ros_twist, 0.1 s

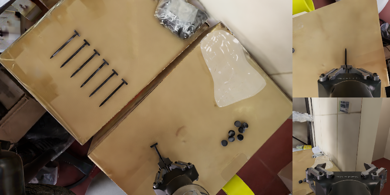R 420 -334 205, 93 27 -25, 27 -96 0, 102. L 417 28 67, 15 9 -98, -48 88 1, 3. Camera 596 150 729, -5 -12 -99, 1 -99 12

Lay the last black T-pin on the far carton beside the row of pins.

right_twist: {linear: {x: 0.000, y: 0.000, z: 0.000}, angular: {x: 0.00, y: 0.00, z: 0.00}}
right_gripper: {position: 0.102}
left_twist: {linear: {x: -0.001, y: 0.000, z: 0.083}, angular: {x: 0.00, y: 0.00, z: 0.00}}
left_gripper: {position: 0.000}
